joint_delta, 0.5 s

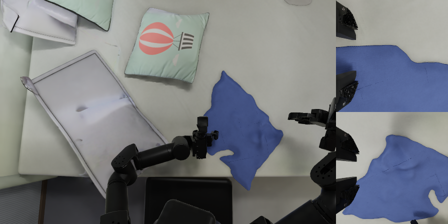R joints 55 -137 -8 -51 51 -65 -42, 453 -477 226, 9 36 -93, 21 90 37, 28. L joints -47 16 -78 -93 112 14 73, 402 -96 41, 35 -17 -92, -3 -99 17, 57. Camera 304 1 1337, 16 9 -98, 2 -100 -8

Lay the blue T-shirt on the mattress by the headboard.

R499500502503497498507501 L480505474497517479493501
